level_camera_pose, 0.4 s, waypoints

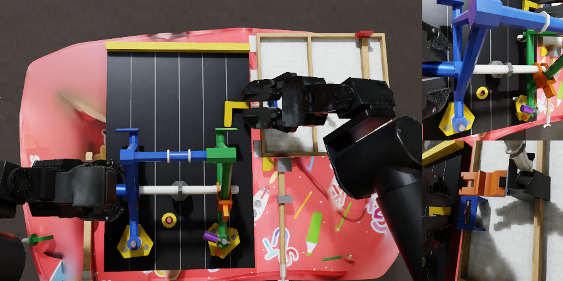R 136 820 183, -51 85 14, 2 17 -99, 12. L -97 771 23, 49 87 0, 1 0 -100, 21. Camera 858, 8 99 14, 100 -8 0
R534705296449585514502517401012 L476693256549587500501500400021

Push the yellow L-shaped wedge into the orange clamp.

R535680290448577537501544410000 L476693256549587500501500400004
